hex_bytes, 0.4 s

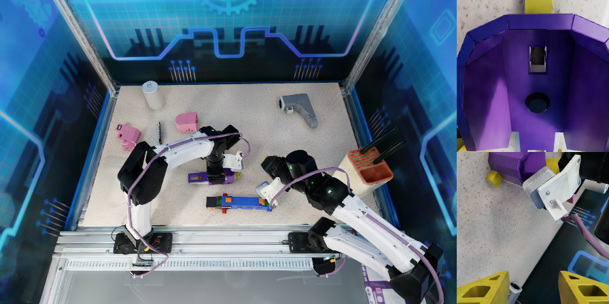R 117 760 373, -52 60 60, -57 -77 28, 35. L -57 897 420, 1 100 1, 8 1 -100, 62. Camera 951, -1 87 49, 100 2 0

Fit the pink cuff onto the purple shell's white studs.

8008008008008008009C08017F575080980A8001B6
